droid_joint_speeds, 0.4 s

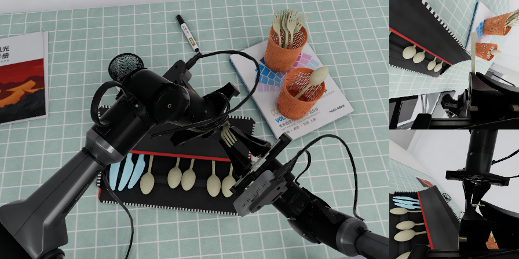R joints 29 74 -17 -13 -56 -33, 273 -110 228, 78 62 6, 45 -64 63, 22. L joints -49 109 -114 -14 67 -69, 310 -99 216, 13 -51 -85, 41 -75 52, 7. Camera 66 -28 785, 38 -3 -92, -11 -99 -1

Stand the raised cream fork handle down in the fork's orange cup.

[-0.02, -0.03, -0.03, -0.02, 0.10, 0.03, 1.00, 0.04, -0.13, 0.07, 0.03, 0.08, 0.02, 0.81]
